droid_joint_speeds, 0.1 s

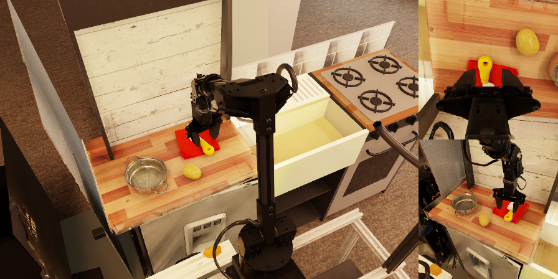R joints -6 18 17 0 56 -13, 321 -33 59, -3 0 -100, -10 99 0, 42. Camera -227 221 718, 60 -29 -74, -44 -90 0

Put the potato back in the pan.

[0.44, -0.46, 0.77, 0.01, -0.19, -0.67, 0.15]
